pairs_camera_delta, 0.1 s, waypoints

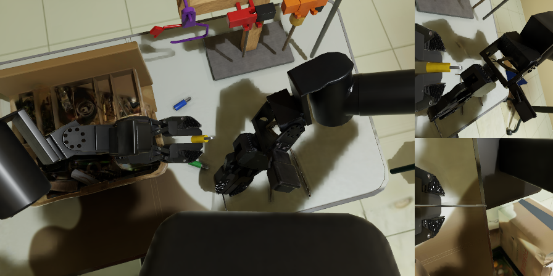R 41 122 740, -43 68 59, -89 -20 -41, 3. L -23 3 627, 79 -1 62, 6 100 -5, 15. Camera 780, 0 -23 -97

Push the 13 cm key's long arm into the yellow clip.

R: position x=-8 y=+2 z=-3 rotation rx=-5.2 ry=-2.4 rz=+3.2 grip=-3 | L: position x=+4 y=+16 z=-13 rotation rx=+2.7 ry=+5.9 rz=+1.8 grip=-15
